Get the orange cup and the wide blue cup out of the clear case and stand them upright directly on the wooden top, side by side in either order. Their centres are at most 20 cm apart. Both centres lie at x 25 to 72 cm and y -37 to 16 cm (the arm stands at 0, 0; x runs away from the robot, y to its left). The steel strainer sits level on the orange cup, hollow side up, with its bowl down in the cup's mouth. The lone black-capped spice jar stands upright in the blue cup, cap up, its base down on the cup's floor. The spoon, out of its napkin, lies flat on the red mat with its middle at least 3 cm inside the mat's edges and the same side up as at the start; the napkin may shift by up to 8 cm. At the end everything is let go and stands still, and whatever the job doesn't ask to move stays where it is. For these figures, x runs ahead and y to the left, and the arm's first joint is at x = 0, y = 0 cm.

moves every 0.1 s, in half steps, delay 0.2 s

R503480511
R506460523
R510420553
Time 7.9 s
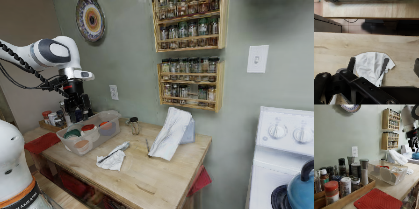C521 R415577405508594468416524549087e363478322

R513390577
R517378607512500501500
R519382630527500501500
R518400647541502503500
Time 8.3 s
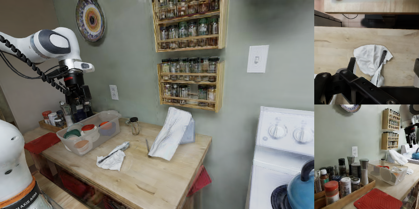C521 R417565415509596472416523549087e365477324

R515416656550502506500
R515434644550502506500
R515446629546502505500
R510462596534502506500
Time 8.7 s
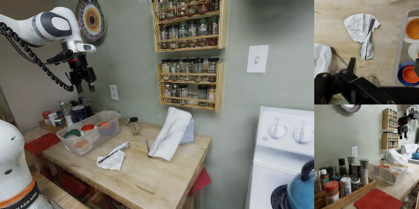C521 R419551437510599495416511553087e367476329

R506472573526500505500
R502484544515500504500
R499490527509500505500
R497494516
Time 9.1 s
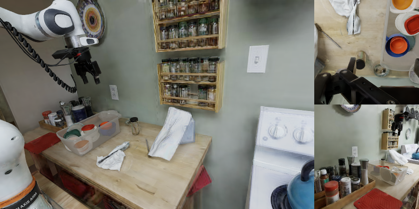C521 R421546449509599511416502554087e369475330

R497494512
R497496510
R497496510
R498496508
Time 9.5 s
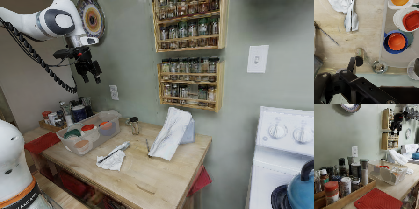C521 R421546450509599511416501555087e369475331

R498498506
R499498504
hold
hold
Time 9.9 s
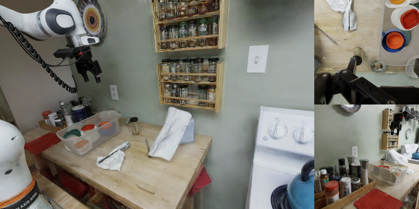C521 R421546451507599512416499555087e369475331

hold
hold
hold
R494518513498502499460
R490536528498506501460
